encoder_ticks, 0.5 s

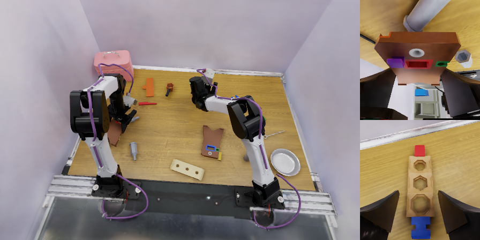R joints 33 136 94 13 47 22, 558 -76 50, 90 -28 -34, -30 -95 -1, 75. L joints 4 110 81 -71 -4 24, 274 357 61, -20 7 -98, -35 -94 1, 82. Camera -171 36 843, 54 2 -84, 6 -100 2
2424,3596,3121,2197,2581,2297,75,2099,3305,2972,1236,2001,2324,82

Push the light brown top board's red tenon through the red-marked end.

2395,3660,3169,2221,2551,2274,75,2099,3305,2972,1236,2001,2324,41
